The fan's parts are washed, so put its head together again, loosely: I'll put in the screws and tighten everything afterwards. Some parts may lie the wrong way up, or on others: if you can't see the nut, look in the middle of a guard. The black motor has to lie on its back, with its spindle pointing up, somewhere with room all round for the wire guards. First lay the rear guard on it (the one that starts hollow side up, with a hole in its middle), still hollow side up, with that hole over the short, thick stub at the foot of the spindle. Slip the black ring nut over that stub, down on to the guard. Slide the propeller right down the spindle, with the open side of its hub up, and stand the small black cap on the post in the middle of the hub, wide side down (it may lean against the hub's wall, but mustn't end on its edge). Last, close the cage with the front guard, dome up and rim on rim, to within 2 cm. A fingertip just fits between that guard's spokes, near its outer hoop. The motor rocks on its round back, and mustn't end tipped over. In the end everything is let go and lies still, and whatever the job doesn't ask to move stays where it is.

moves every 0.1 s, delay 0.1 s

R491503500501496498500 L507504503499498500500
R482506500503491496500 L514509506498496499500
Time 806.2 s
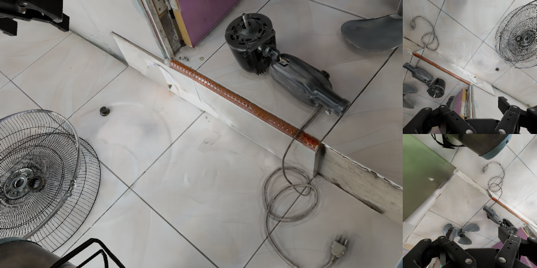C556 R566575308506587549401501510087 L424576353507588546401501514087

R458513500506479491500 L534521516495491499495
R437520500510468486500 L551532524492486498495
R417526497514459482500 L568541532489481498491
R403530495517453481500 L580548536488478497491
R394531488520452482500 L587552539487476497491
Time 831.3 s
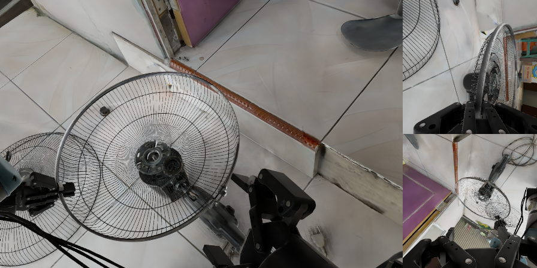C556 R486598285449548571453554430087 L386671330571561535552421531012

L500508499
L500504499
L500502499
hold
hold
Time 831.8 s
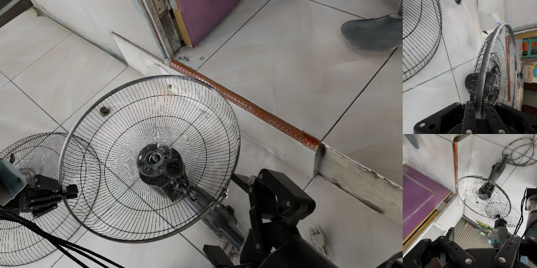C556 R486598285449548571453554430087 L386674330571561535552421531012

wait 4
L500503500
L501506499
L501506499
L501506500
L500506500
L500506500
L500506500
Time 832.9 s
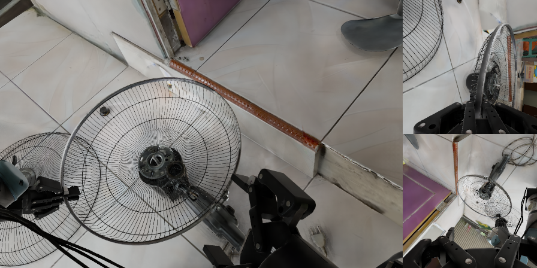C556 R486598285449548571453554430087 L386676330571561535553421531012

L501506499
L500506500
L499506501
L499506501
L500506500
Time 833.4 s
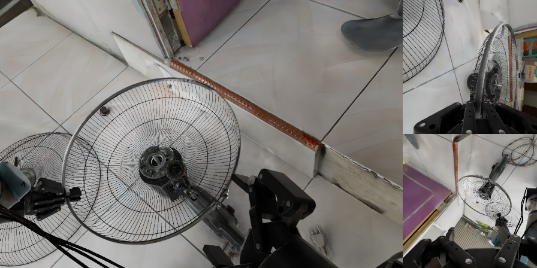C556 R486598285449548571453554430087 L386677330571561535552421531012

L500506500
L500507500
L500507500
L500507500
L500505500
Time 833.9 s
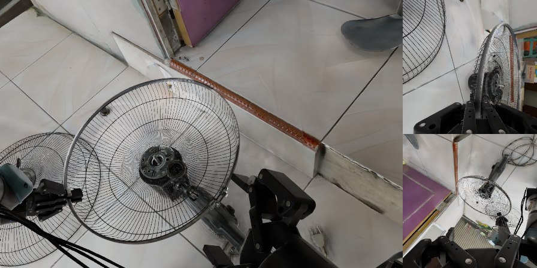C556 R486598285449548571453554430087 L386679330571561535553421531012

L500503500
L500502500
hold
hold
hold
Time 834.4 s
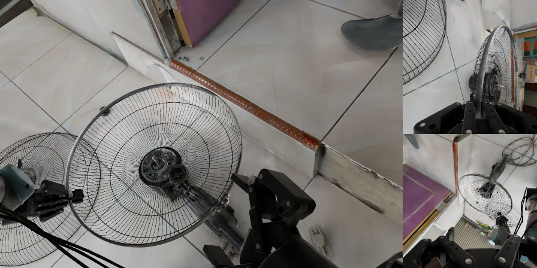C556 R486598285449548571453554430087 L386680330571561535552421531012

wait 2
L500500500500500500518
L499500500500500500518
L500500500500500500518
L500500500500500500518
L494495497500500500509
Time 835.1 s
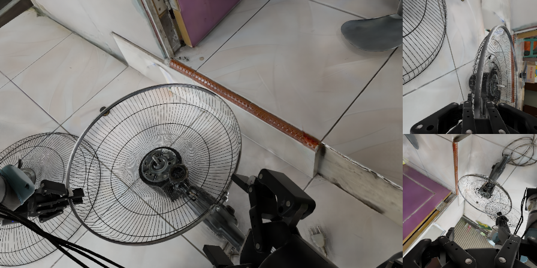C556 R486598285449548571453554430087 L386681330571561535553421531025

L489491495
L477481490
L468472486
L481464488496498505507
L497458490492495509507
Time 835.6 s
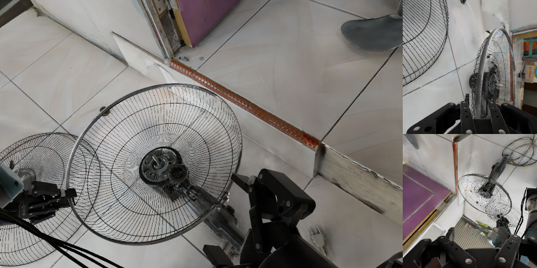C556 R486598285449548571453554430087 L382677327571561535552421531030

L527453496486492516517
L552451500481488521517
L570454505479486526520
L580457508478484528519
L586468510479483529517
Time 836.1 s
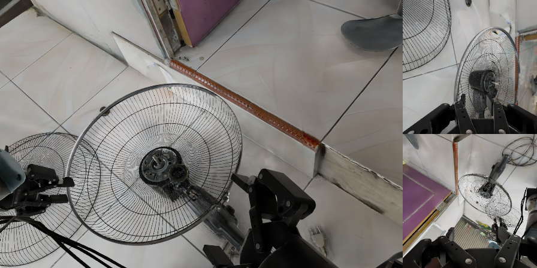C556 R486598285449548571453554430087 L390663327558577528561436547047

L589476513481482530516
L592490516483482530513
L596500519484481531512
L598513521486480531509
L601522523487480532508
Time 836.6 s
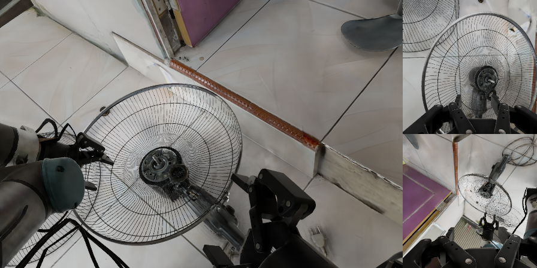C556 R486598285449548571453554430087 L414658331531594516565467568066

L595526522490482530506
L588526521492484527505
L571522517494487522500
L553517512496491516500
L534511507498494510500
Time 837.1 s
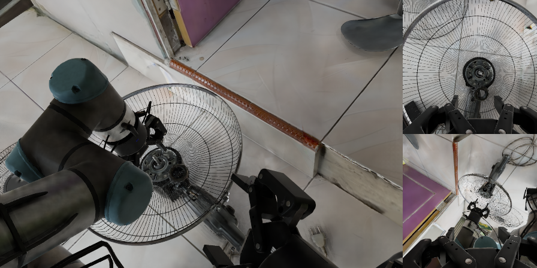C556 R486598285449548571453554430087 L439665339502600506558494581074

L520506504499497506500
L510503502500498503500
L505501501
L502500501
hold
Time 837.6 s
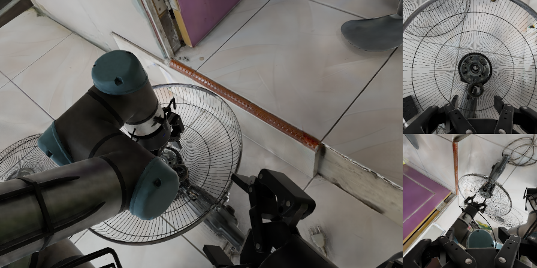C556 R486598285449548571453554430087 L446667340495600504555499584074

hold
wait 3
L500509500
L501518501
L501534502
L501548503
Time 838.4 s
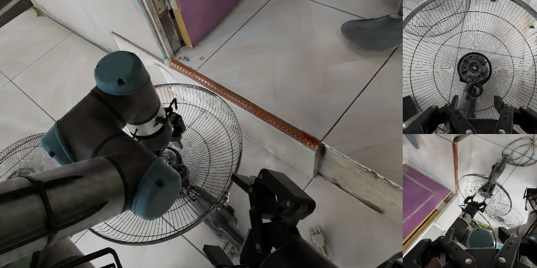C556 R486598285449548571453554430087 L446668341495600504555499584074

L500553503
L499554503
L498547502
L497539501
L498527500
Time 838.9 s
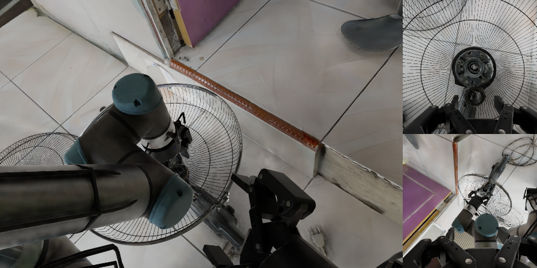C556 R486598285449548571453554430087 L447683342495600504555499584074

L498517500
L498509500
L498505500
L499502499
L499501499
